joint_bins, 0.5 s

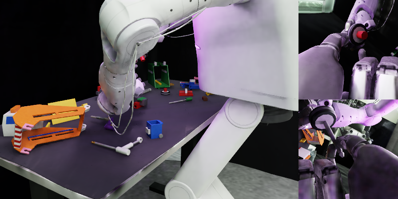R joints 102 -33 -22 78 -39 26 17, 434 23 268, -62 67 -40, -78 -48 40, 5, tips -34 -88 193, -32 -99 192, -18 -75 99, 1 -78 91, 19 -87 80. L joints 66 -49 -16 80 1 41 27, 398 84 196, -12 -75 65, 46 -62 -63, 31, tips -44 76 197, -43 116 198, -17 75 101, 3 76 93, 21 82 84. Camera -227 922 338, 54 -80 -26, -83 -56 0

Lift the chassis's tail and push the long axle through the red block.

128 128 128 128 128 128 128 0 128 128 128 128 128 128 128 128 128 128 128 128 128 128 128 110 132 149 126 127 128 122 86 128 128 128 128 128 128 128 128 128 128 128 128 128 128 128
